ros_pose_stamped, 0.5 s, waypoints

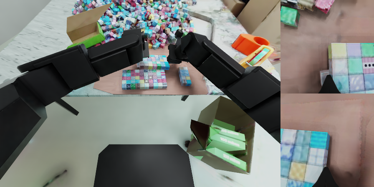R 641 -118 29, 35 32 -88, 12 -95 -29, 0. L 636 33 44, 39 -8 -92, 5 -99 11, 0. Base. Camera 218 25 442, 50 0 -87, 0 -100 0
right_pose: {position: {x: 0.6409, y: -0.1177, z: 0.0288}, orientation: {x: -0.969, y: -0.030, z: -0.186, w: 0.157}}
right_gripper: {position: 0.0000}
left_pose: {position: {x: 0.6361, y: 0.0334, z: 0.0443}, orientation: {x: 0.978, y: 0.035, z: 0.197, w: 0.050}}
left_gripper: {position: 0.0000}
base: {forward: 0.0000, left: 0.0000, turn_left: 0.000}

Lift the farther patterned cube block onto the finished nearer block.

right_pose: {position: {x: 0.6418, y: -0.1156, z: 0.0459}, orientation: {x: -0.963, y: -0.039, z: -0.234, w: 0.131}}
left_pose: {position: {x: 0.6378, y: 0.0350, z: 0.0633}, orientation: {x: 0.964, y: 0.042, z: 0.257, w: 0.055}}
